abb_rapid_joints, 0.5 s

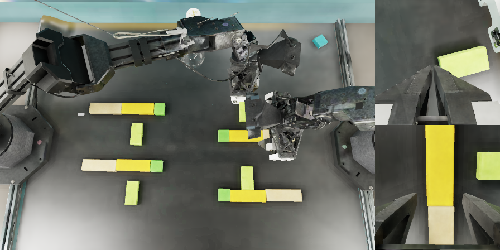R joints -8 -6 53 7 25 -14, 33 -174 39, -1 32 -95, 100 1 0, 42. L joints 18 55 -49 -19 69 34, 143 -151 51, -20 -35 -92, -97 22 13, 0. Camera -134 0 704, 27 1 -96, 2 -100 -1
T_ROB_R: MoveAbsJ [-7.6,-5.9,52.7,7.4,25.3,-14.1], vmax, fine, tool0;
T_ROB_R: g_MoveTo 42.3;
T_ROB_L: MoveAbsJ [18.3,54.6,-48.5,-19.1,68.8,34.1], vmax, fine, tool0;
T_ROB_L: g_MoveTo 0.0;

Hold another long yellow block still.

T_ROB_R: MoveAbsJ [-7.9,-3.1,54.1,9.8,20.8,-17.2], vmax, fine, tool0;
T_ROB_R: g_MoveTo 43.8;
T_ROB_L: MoveAbsJ [18.2,56.0,-46.6,-19.5,65.8,35.0], vmax, fine, tool0;
